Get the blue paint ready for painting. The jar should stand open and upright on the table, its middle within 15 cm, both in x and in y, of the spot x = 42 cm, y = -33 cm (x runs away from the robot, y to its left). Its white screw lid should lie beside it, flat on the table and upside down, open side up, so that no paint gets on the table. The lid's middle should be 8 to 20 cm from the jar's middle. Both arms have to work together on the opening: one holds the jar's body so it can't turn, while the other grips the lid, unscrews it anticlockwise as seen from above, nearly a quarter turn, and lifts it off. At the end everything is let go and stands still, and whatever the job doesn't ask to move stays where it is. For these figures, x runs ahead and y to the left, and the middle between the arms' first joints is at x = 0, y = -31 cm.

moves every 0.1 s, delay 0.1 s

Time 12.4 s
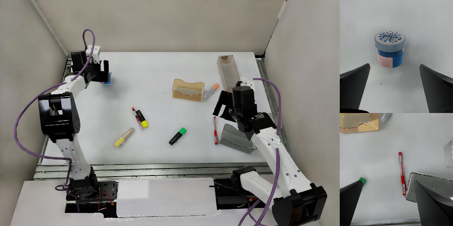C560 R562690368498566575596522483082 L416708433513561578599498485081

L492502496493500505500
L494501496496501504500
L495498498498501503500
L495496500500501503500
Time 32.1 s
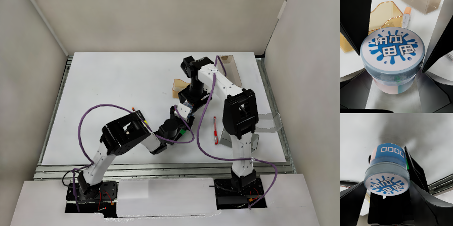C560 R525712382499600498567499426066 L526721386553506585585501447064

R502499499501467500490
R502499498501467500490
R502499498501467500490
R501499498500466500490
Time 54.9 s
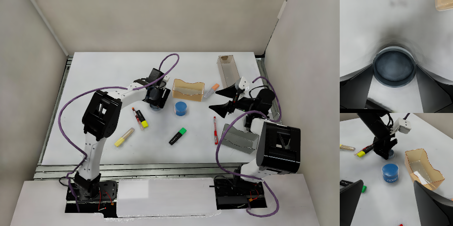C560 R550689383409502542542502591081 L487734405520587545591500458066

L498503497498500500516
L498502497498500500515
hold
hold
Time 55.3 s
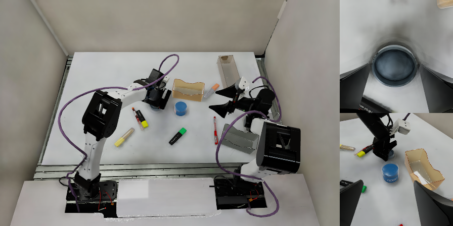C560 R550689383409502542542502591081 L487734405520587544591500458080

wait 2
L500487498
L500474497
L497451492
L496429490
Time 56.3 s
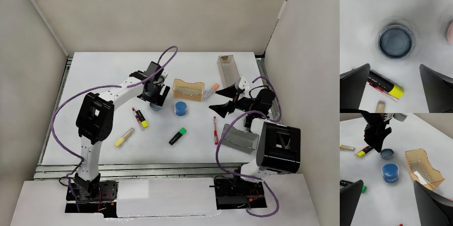C560 R550689383409501542542502591081 L484718399519590540591500458080

L500471499504499498500
L502474503505499498500
L504473506506499497500
L505472507507499496500
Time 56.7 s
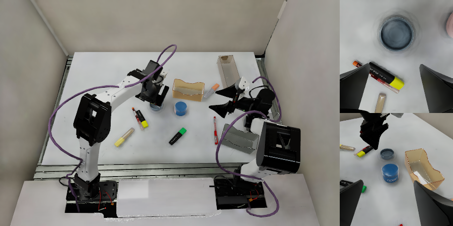C560 R550689383409501542542502591081 L483718397517591538591500458080

L506472508508499496500
L506474508507500496500
L505478507506500497500
L504488505504500498500
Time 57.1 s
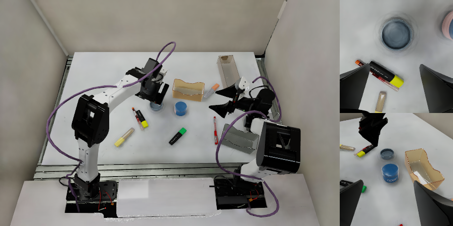C560 R550689383409501542542502591081 L484711398520588542591500458080

L502499501
L501505499
L500506499
L500506500
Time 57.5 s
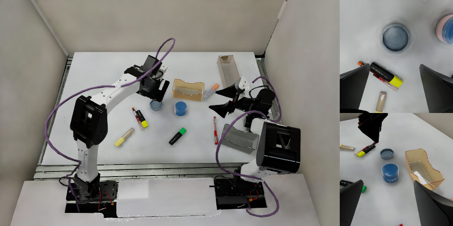C560 R550689383409501542542502591081 L484710399521588544591500458080

L499506500
L499506500
L499506499
L498506499
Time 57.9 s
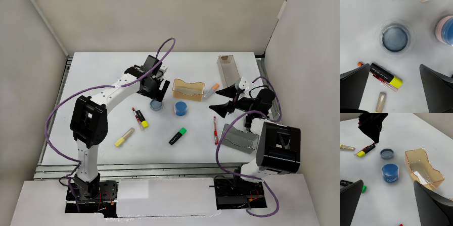C560 R550689383409501542542502591081 L485709399521587544591500458080

L498506499
L499505499
L499504500
L499504500
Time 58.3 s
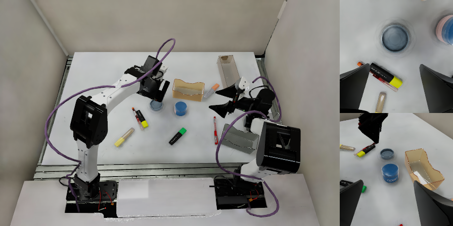C560 R550689383409501542542502591081 L484710399521588544591500458080

L499504500
L499504500
L499503500
L499503500
L500503500
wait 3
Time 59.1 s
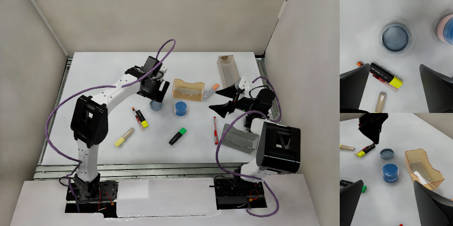C560 R550689383409501542542502591081 L484711399520588543591500458080

hold
hold
hold
hold
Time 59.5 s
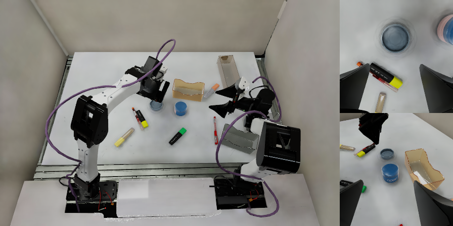C560 R550689383409501542542502591081 L484711399520588543591500458080

hold
hold
hold
hold
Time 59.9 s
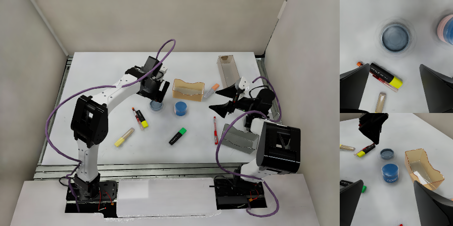C560 R550689383409501542542502591081 L484711399520588543591500458080

hold
hold
hold
hold
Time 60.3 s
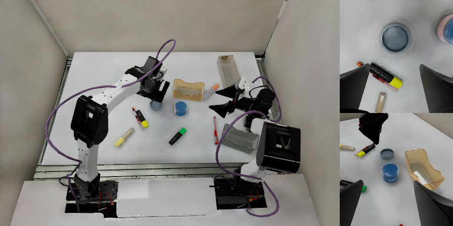C560 R550689383409501542542502591081 L484711399520588543591500458080

done
